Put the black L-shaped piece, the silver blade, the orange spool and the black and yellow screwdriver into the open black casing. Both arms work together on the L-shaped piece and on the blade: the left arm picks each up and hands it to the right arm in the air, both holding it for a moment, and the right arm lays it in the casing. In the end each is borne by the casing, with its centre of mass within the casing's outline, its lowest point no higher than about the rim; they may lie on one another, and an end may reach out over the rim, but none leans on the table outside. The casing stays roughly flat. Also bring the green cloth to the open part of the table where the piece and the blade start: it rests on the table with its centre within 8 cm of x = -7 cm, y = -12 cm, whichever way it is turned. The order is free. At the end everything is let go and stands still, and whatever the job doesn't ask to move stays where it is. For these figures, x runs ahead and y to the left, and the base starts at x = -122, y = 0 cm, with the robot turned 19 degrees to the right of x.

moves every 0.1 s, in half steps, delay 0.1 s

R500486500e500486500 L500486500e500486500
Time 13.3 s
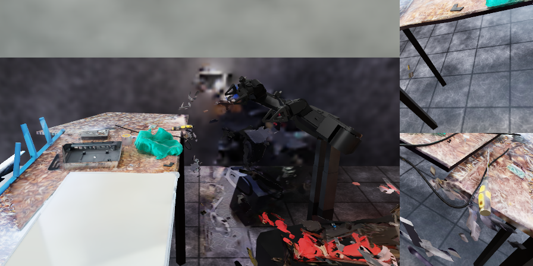C520 R544639774412535469458471586099e583637860 L579639673411536472483531594099e662638627

R500472500e500472500 L500474500e500472500
R497454501e498460499 L501458498e498460499
R495454503e494454498 L499458497e492456497
R497456497e492442497 L499458504e492444497
R503428499e496424499 L501436504e494426498
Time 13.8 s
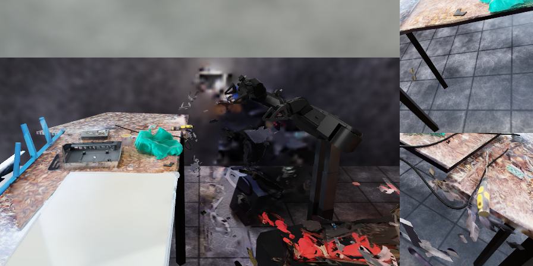C520 R544638774412536469458472586099e583636861 L579636673411535472482531594099e662636627

R500416500e496416499 L501424503e496420499
R497416501e492414497 L500418500e492414497
R496418501e489412496 L498422499e489412496
R496418499e485410495 L497422501e485410493
R497418497e480406495 L497420501e484406492
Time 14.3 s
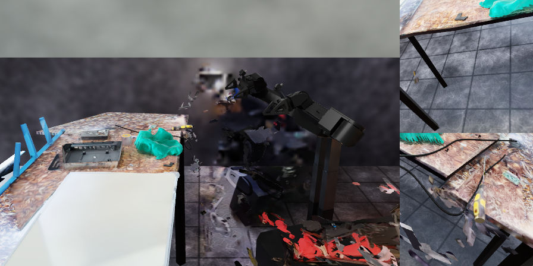C520 R544630775412536469458472586099e585629861 L580629672411536472483530594099e664630628

R497418495e479402495 L497420503e480404491
R498432493e475412494 L496434505e476414490
R498432493e471410492 L498436506e472412488
R498444493e469420492 L497446508e473420487
R500436494e468412494 L497438508e473412487
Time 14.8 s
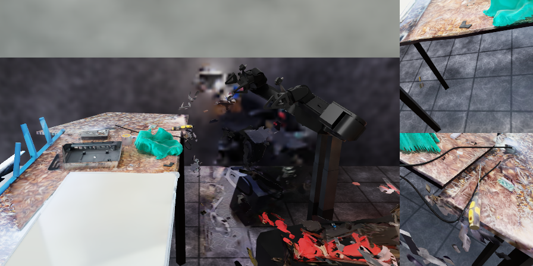C520 R544623775412536469458472586099e587624861 L580622672411536472482530594099e665624628

R501442492e469418492 L497446508e473418487
R500446494e469424492 L498452506e473424487
R501440492e469416492 L498444506e473418487
R501444492e471420492 L498450506e473424487
R501438492e468414494 L498444506e473416487
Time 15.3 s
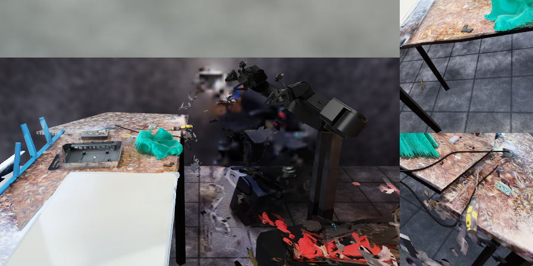C520 R544619775412535469458472586099e587620861 L580618672411536472482530594099e665620628

R501446492e469420492 L498448506e473422487
R501438492e469412492 L498442506e473414487
R501444492e469418492 L498448506e473420487
R501448492e469424492 L498452506e473426487
R501442492e469416492 L498444506e473418487
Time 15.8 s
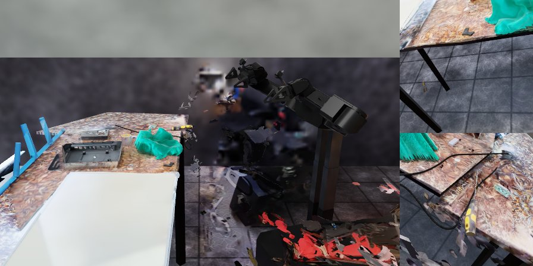C520 R544615775412535469458472587099e587616861 L580614672411536472482530594099e665616629

R501446492e469422492 L498448506e473424487
R501440492e468414494 L498444506e473416487
R501446492e469420492 L498450506e473422487
R501438492e468412494 L498442506e473414487
R501444492e469418492 L498448506e473420487
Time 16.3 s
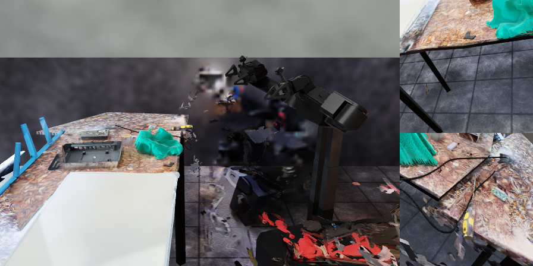C520 R544611775412535469458472587099e587613861 L580611672411536472482530594099e665613629

R501450492e468424494 L498454506e473426487
R501442492e469416492 L498446506e473420487
R501446492e468422494 L498450506e473424487
R501440492e468414494 L498442506e473416487
R501444492e468420494 L498450506e473422487
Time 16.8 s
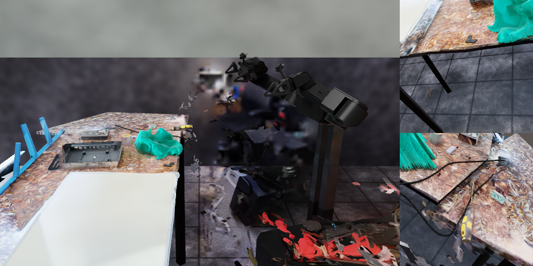C520 R544607775412535469459472587099e587609861 L580606672411535472482530594099e665609629

R501438492e468412494 L498442506e473416487
R501444492e468418494 L498448506e473422487
R501450492e468424494 L498454506e473428487
R501442492e468416494 L498446506e473420487
R501446492e468422494 L498450506e473424487
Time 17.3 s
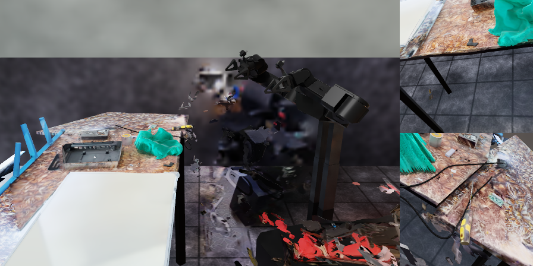C520 R544604775412535469458472587099e587605861 L580603672411535472482530594099e665605629

R501440492e468414494 L498442506e473416487
R501446492e468420494 L498450506e473422487
R501444492e468418494 L498448506e473420487
R501450492e469424492 L498454506e473426487
R501454492e468430494 L498458506e473432487
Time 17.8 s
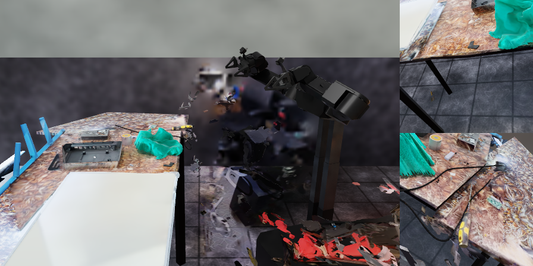C520 R544600775412535469458472587099e587601861 L580599672411536472482530594099e665601628

R501460492e469434492 L498464506e473438487
R501466490e471440492 L498472506e473444487
R503464492e475442494 L498474506e475446487
R503466492e477444494 L499470504e479448489
R502464494e479448495 L499466502e482450490
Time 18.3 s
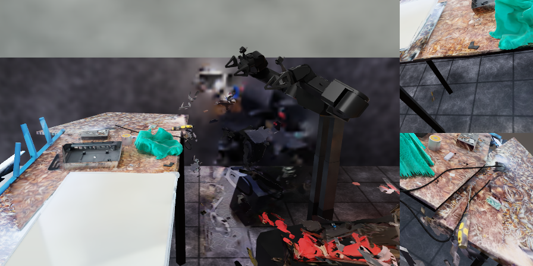C520 R544599775412535469459472586099e585599861 L579598672411536472483531593099e664599628

R501466496e480450495 L499468502e484452490
R501464496e484454497 L499468502e486454491
R503462499e488456498 L500466500e490456492
R501464498e490458499 L500466500e492460493
R500466500e492460499 L501466498e493460496
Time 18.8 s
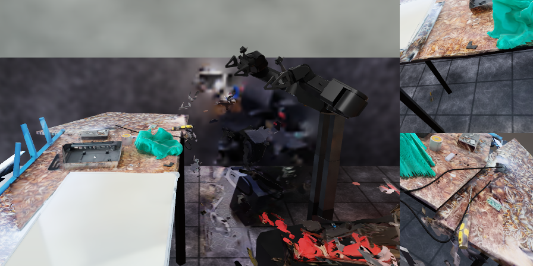C520 R544599774412535469458471586099e584597860 L579599673411536472483531594099e662598627

R499466502e494462500 L501468498e497462497
R499466502e497464501 L501466496e499464497
R499466504e499466502 L502466494e501468498
R499470504e499472502 L501472496e501474498
R496472505e497482501 L501474492e499480497
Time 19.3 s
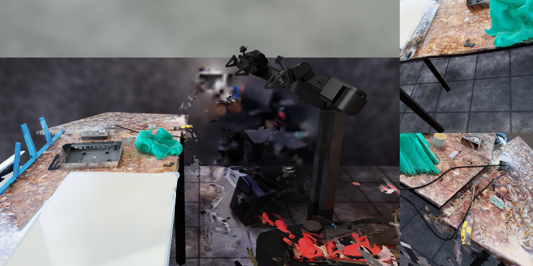C520 R545597774413537468457471585099e583595860 L579597674412538473485531594099e661595627

R494492504e492492499 L500486494e495490496
R495498503e490494499 L499490496e495490496
R495500503e490494499 L499490496e495490496
R495498503e490494499 L501490496
R495498503e490494499 L501492496e493492496
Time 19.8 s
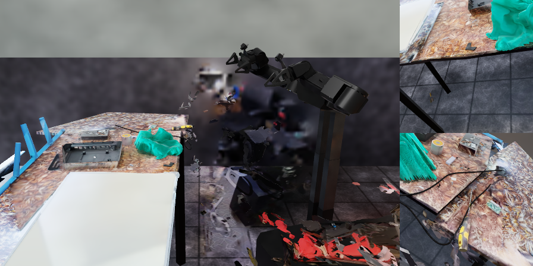C520 R545595774412535468457471586099e584593861 L579595674411537473484531594099e662594627

R496498501e490494499 L501494498e493492496
Re490492499 L501498498e493492496
Re490492499 Le493492496
Re490494499 Le493492496
B505500500
B510501500
B515501500
B519501500
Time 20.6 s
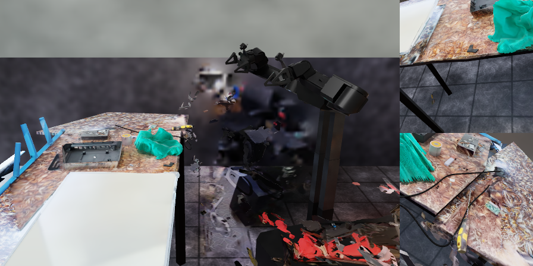C520 R543594774412535469458471586099e583594860 L579595673411536472483531594099e661594627

B520502501
B520502501
B520502501
B520502501
B520502501
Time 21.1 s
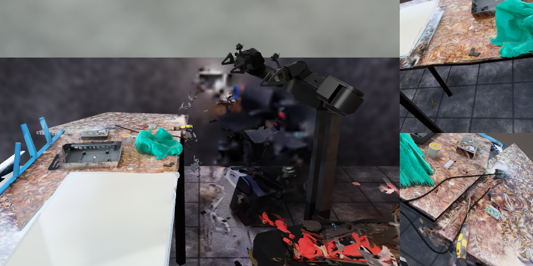C520 R538595772412535469458471586099e578594858 L573595671411536472483531594099e656594625

B521502501
B521502501
B521502501
B520502501
B520502501
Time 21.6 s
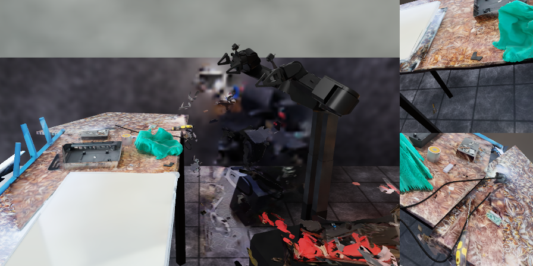C520 R533595769412535468458471586099e572594856 L568595668411536472483531594099e651594623

B520502501
B520502501
B521502501
B521502501
B521502501
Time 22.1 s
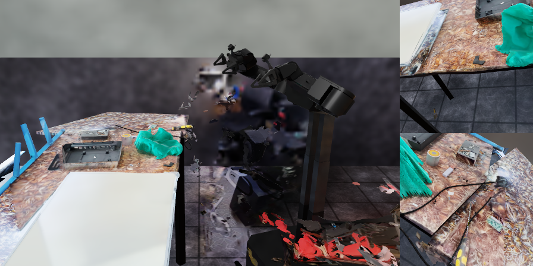C520 R526595767412535468458471586099e566594853 L562595666411536472483531594099e645594620

B520502501
B520503501
B520503501
B520503501
B521502501
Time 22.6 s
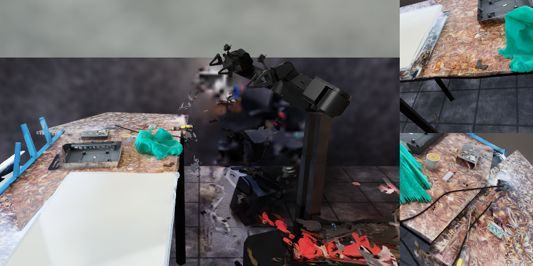C520 R521595764412535468457471586099e560594850 L557595663411536472483531594099e640594618

B521502501
B521502501
B520502501
B520502501
B520502501
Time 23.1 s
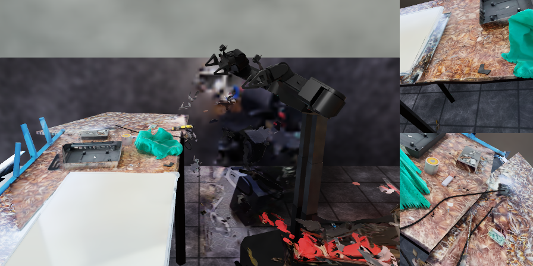C520 R515595761412535468457471586099e554594847 L551595660411536471483531594099e634594615

B520502501
B520502501
B520502501
B521502501
B521502501
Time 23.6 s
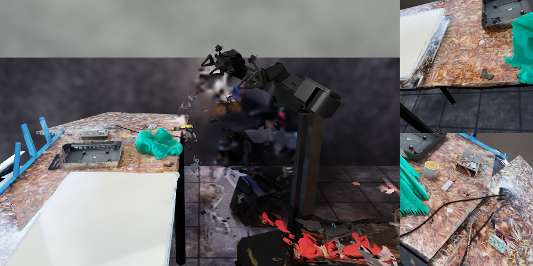C520 R509595758412535468457471586099e548594845 L546595658411536471482531593099e629594613

B521502501
B521502501
B520502501
B520502501
B520502501
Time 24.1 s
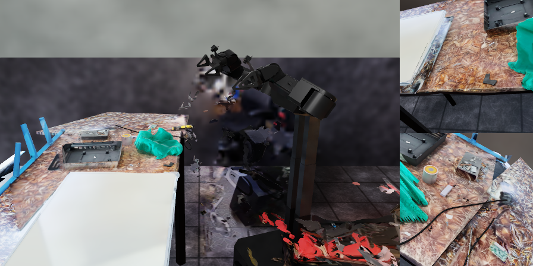C520 R503595755412535468457471586099e542594842 L540595655411536471482531593099e624594610

B520502501
B520502501
B520502501
B520502501
B521502501
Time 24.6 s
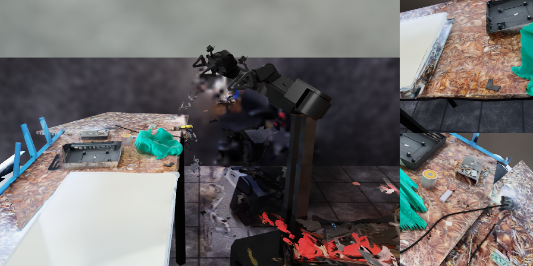C520 R498595753412535467457471586099e537594840 L535595652411536471482531593099e619594608

B516502501
B511502501
B506502501
hold
hold
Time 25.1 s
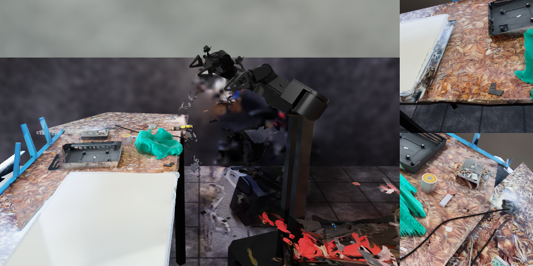C520 R494595751412535467457471585099e532594838 L531595650412536471482531593099e615594606

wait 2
R498512506499502496492
R495524509501504490492
R490552516503506480487
R486570522501508473492e512494513
R480598533503512463488e514500515
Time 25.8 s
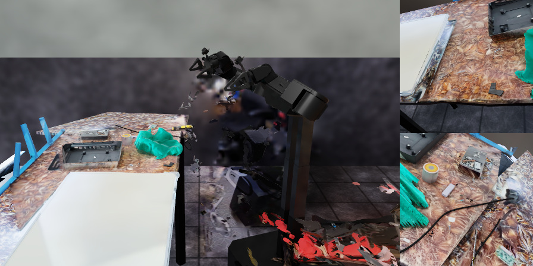C520 R494598751414540468456474586087e532594837 L531595650412536471482531593099e615594606

R477598551505518463493
R478604549502518458487
R474622548502520452492
R472620549502520452488e501526515
R471616551502520454492e505522517
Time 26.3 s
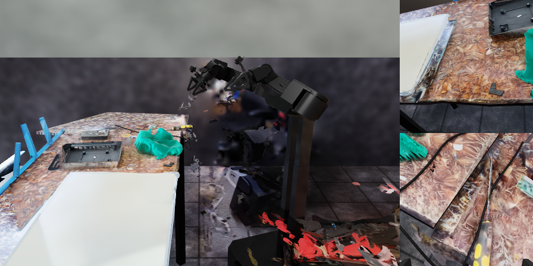C520 R489629757435573479457488590065e531600839 L531595650412536471482531593099e615594606

R468608554504522459491
R469612551503520456500
R470610542503518463500
R467598539501518473500
R475580529500512481500
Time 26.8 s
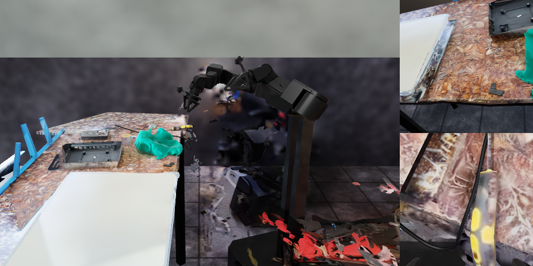C520 R484653764459590487465498594054e529607839 L531595650412536471482531593099e615594606

R479566522502510488500
R486542516501506492500e496506499
R490530509
R493510508
R496500505
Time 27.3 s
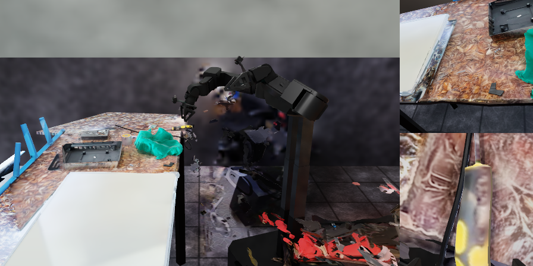C520 R479668767468594489470501595054e527612838 L531595650412536471482531593099e615594606

hold
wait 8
R493500502494502500500
R486502503488502498500
R475512510485504495500
R465516515480506495500
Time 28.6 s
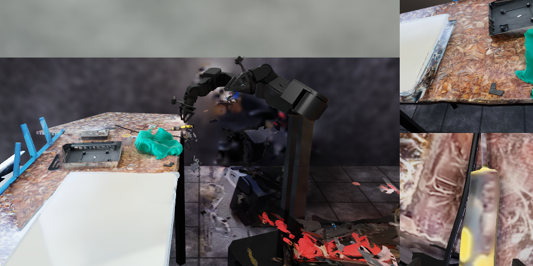C520 R478670766470594484469506595054e527614839 L531595650412536471482531593099e615594606

R464528512482506496500
R467534509486506497500
R475532504492506497500
R482526502
R489514494
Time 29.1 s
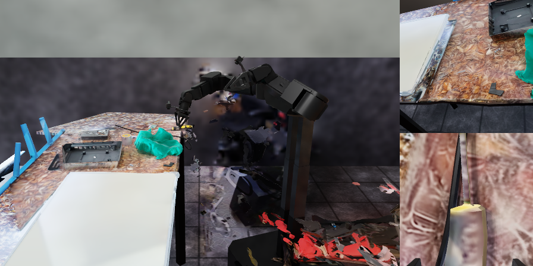C520 R472679768473593475472517595054e527619840 L531595650412536471482531593099e615594606

R495508490
R499500485499498502460
R501496485497498501460
R500494487497498501460
R501496490500498500474
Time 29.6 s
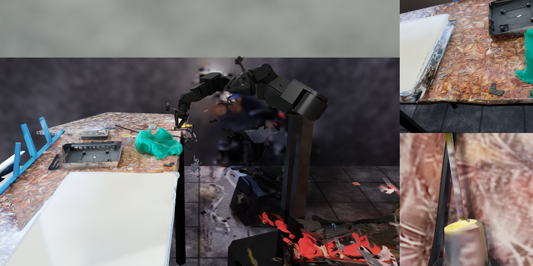C520 R471681768472593475473517595026e527620840 L531595650412536471482531593099e615594606

R501494490500498500474
R500494489499498502474
R500494489
R500496494
R501496496
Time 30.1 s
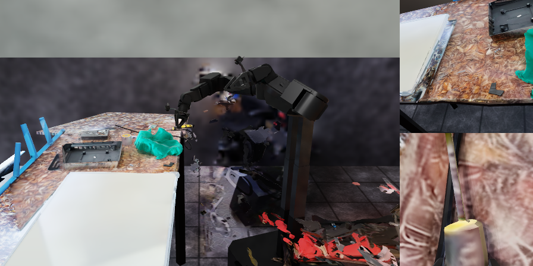C520 R471681767472593475473517595026e526620840 L531595650412536471482531593099e615594606

R501496498
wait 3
R501486498
R501474498
R499446497
R494416498
R488394485497500508490
